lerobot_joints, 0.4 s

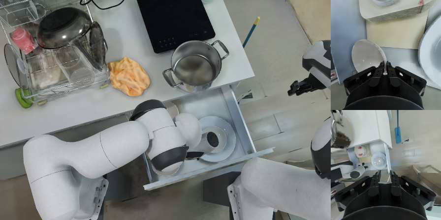R joints -22 -7 -5 -149 15 132 -93, 366 -477 154, -5 25 -97, 17 -95 -25, 30. L joints -64 77 -3 -99 10 149 -141, 152 -54 -305, -15 40 -90, 31 -85 -43, 6. Camera -25 7 1126, 29 1 -96, 4 -100 0
{"right_j1.pos": -21.9, "right_j2.pos": -6.9, "right_j3.pos": -5.2, "right_j4.pos": -148.6, "right_j5.pos": 14.9, "right_j6.pos": 131.6, "right_j7.pos": -93.2, "right_grip.pos": 36, "left_j1.pos": -63.9, "left_j2.pos": 76.5, "left_j3.pos": -3.2, "left_j4.pos": -98.8, "left_j5.pos": 9.9, "left_j6.pos": 149.4, "left_j7.pos": -140.5, "left_grip.pos": 7}

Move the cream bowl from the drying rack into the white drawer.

{"right_j1.pos": -21.9, "right_j2.pos": -6.9, "right_j3.pos": -5.2, "right_j4.pos": -148.6, "right_j5.pos": 14.9, "right_j6.pos": 131.6, "right_j7.pos": -93.2, "right_grip.pos": 36, "left_j1.pos": -64.2, "left_j2.pos": 79.7, "left_j3.pos": -3.1, "left_j4.pos": -95.2, "left_j5.pos": 9.9, "left_j6.pos": 148.6, "left_j7.pos": -140.2, "left_grip.pos": 0}
